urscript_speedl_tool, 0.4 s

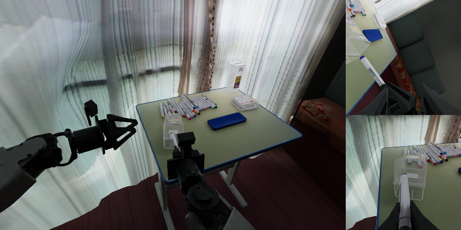R 12 411 365, -22 22 95, 98 2 22, 12. L -118 317 363, 85 11 52, 30 -90 -30, 40. Base. Camera 536, -1 60 80, 100 1 0

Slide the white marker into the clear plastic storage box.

speedl(in_tool([-0.013, 0.010, 0.022, -0.14, -0.13, -0.01]), a=5) # right
rq_move(255) # right
speedl(in_tool([0.000, 0.000, 0.000, 0.00, 0.00, -0.01]), a=5) # left
rq_move(141) # left
set_base([0.000, 0.000, 0.000])
